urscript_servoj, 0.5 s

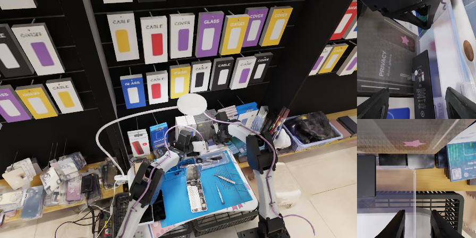R joints 4 132 100 -40 1 0, 512 -280 22, 31 0 -95, 5 -100 1, 24. L joints -39 147 113 1 15 58, 497 -151 57, 46 -71 -54, -77 -2 -63, 55. Camera -139 99 1000, 66 -14 -74, -21 -98 0
servoj([0.0622, 2.3060, 1.7529, -0.6978, 0.0154, 0.0064]) # right
rq_move(187) # right
servoj([-0.6832, 2.5718, 1.9751, 0.0104, 0.2600, 1.0158]) # left
rq_move(98) # left

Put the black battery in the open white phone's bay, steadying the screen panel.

servoj([0.0629, 2.3076, 1.7360, -0.6867, -0.0041, 0.0017]) # right
rq_move(205) # right
servoj([-0.6805, 2.5640, 1.9604, 0.0204, 0.2467, 1.0168]) # left
rq_move(99) # left
